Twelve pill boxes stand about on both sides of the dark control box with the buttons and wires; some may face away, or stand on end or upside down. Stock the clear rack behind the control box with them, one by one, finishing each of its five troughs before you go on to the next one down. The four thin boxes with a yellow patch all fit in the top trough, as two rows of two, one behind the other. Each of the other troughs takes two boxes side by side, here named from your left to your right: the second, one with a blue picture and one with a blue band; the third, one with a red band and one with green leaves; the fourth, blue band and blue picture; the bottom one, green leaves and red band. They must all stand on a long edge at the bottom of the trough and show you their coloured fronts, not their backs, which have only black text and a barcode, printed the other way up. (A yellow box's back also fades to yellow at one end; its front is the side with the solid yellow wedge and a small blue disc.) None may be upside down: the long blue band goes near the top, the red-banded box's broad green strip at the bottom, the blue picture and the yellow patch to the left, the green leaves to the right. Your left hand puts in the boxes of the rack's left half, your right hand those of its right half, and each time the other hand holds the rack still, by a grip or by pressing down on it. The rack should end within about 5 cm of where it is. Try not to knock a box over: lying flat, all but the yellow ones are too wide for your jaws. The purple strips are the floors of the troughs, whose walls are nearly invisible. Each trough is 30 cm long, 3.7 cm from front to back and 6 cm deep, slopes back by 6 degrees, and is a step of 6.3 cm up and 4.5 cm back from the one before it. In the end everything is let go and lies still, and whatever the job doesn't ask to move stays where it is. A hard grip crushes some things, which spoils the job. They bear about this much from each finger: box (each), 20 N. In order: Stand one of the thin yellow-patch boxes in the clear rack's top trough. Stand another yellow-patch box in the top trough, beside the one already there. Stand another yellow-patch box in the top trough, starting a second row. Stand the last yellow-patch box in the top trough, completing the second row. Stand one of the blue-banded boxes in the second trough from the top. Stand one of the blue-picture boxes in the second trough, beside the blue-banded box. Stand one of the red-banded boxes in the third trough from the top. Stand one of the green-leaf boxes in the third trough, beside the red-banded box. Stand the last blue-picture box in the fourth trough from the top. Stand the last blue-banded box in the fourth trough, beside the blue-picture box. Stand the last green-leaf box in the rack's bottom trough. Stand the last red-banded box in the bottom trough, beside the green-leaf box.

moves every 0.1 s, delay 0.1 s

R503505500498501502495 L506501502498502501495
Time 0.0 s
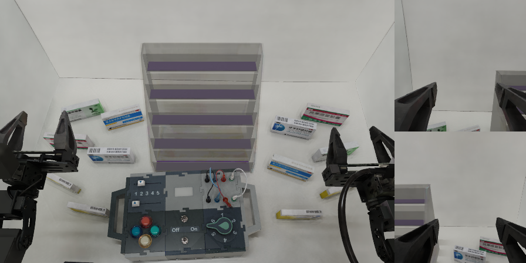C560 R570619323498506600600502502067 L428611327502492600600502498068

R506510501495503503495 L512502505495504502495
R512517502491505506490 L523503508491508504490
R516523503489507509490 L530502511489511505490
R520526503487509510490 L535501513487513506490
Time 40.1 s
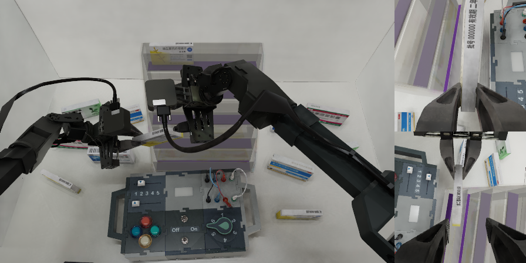C560 R484634338449584517486473595042 L463659339571566524510525404012

L510490510502499497500
L509490510502499497500
L510490510503499497500
L507491509503499498500
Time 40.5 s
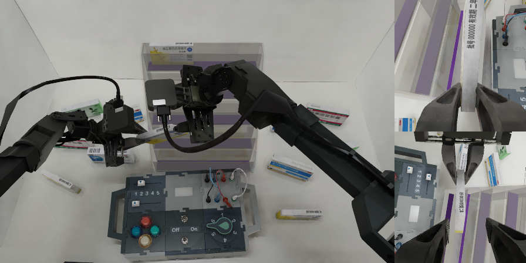C560 R484634338449584517486473595042 L466658340572565525511525404012

L505492507
L503492506
L502492507
L502492506
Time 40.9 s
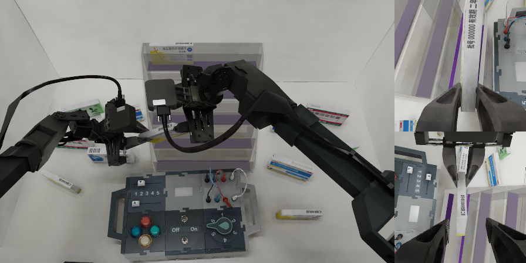C560 R484634338449584517486473595042 L467658341572564526512525404012

L502492506
L502494504
L501496503
L501498501
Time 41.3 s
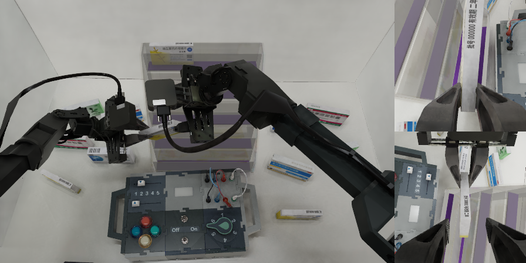C560 R484634338449584517486473595042 L467657342573563527512527404012

hold
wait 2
R499506501499501501495
R496511503499501502495
R493519504498501503490
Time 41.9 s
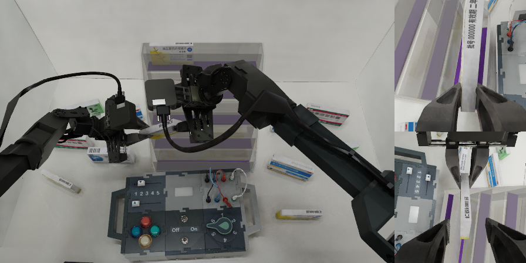C560 R483634338448584517487472595040 L467656342573563527512527404012

R492522504498501502493
R493522504498502501492
R493519503499501500495
R493516501
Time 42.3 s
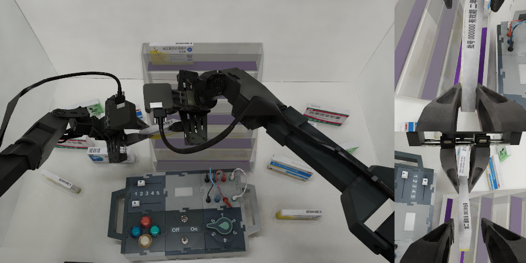C560 R481640340446583517489473596030 L467656342573563527512527404012

R494512499
R496509498
R498506498
R500505498499500500495
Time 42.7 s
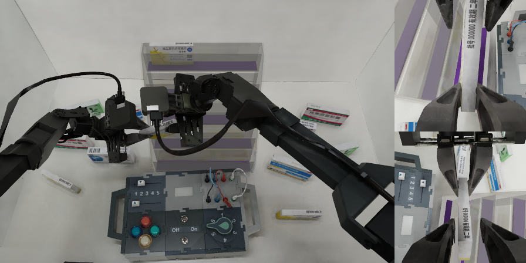C560 R479643341446583517489473596028 L467656342573563527512527404012

R500503498499500500495
R500503498499500500490
R500503498499500500490
R500503498499500500490
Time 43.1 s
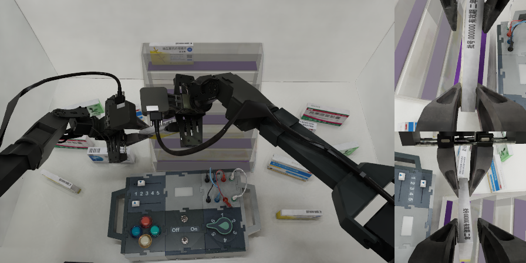C560 R479643341446583517489474596021 L467656342573563527512527404012

R500501499500500500491
R501501500500500500493
hold
hold
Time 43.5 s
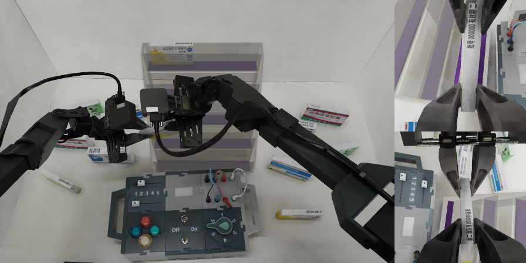C560 R478644340446583516489474596012 L467656342573563527512527404012

hold
R501500500500500500505 L500499500500500500516
L500500500499500500516
R505503502 L495495498500500500511
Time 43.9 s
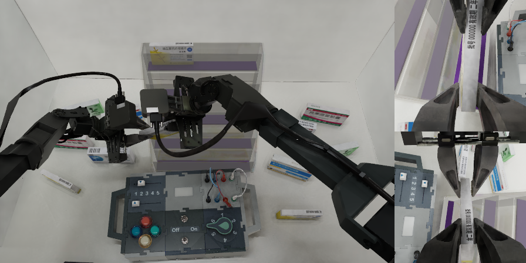C560 R479644340446583516489474596012 L467656342573563527512527404020

R509506505 L488490496
R513504509499500502500 L484487495499497501500
R517500514497500505500 L479486496498494501500
R520492519496500507500 L486491500497488502500
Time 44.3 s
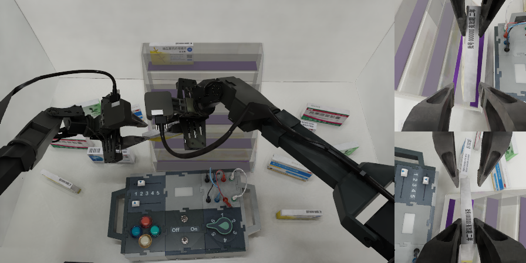C560 R481646341445582514487475596012 L465653341573563527513526404026

R521486522495500508500 L492497505495483503500
R522480526495500509500 L497502507494480503500
R521475527496499510500 L501505506493480503500
R521474527496499510500 L502504507494480503500
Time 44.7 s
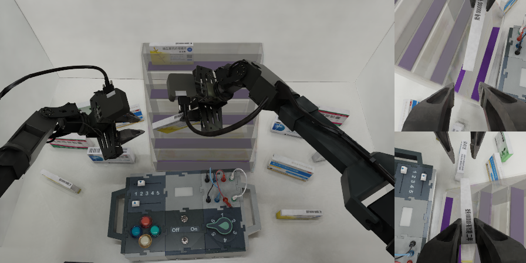C560 R488643347438578508487480597012 L463650343565566538533520408026

R521472526497499510500 L501504508494480504500
R521472526497499510500 L500505509495480503500
R521472526498499510500 L500504510496480503500
R522472526498500510500 L498502512497480502500
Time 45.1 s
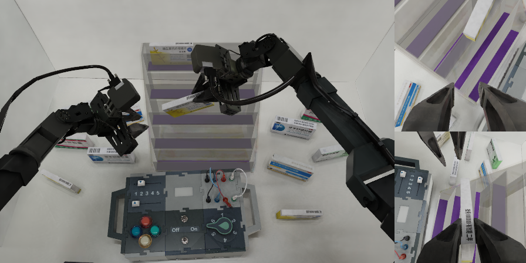C560 R495636354431572504488483598012 L464651346554571546553514416026

R523472526498500510500 L498501513498480502500
R523472525498499510500 L498500515499480502500
R523472525499499510500 L499500515500480502500
R524472524499500510500 L499501516500481501500
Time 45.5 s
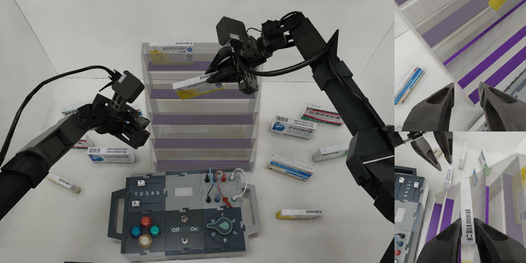C560 R503629362423564501489485598012 L464652349540574554574509434026

R524472523499500510500 L499503516500482501500
R525472523500500510500 L498503516501483501500
R526472523500501510500 L498503515501484501500
R527473523500502510500 L499503515502484501500
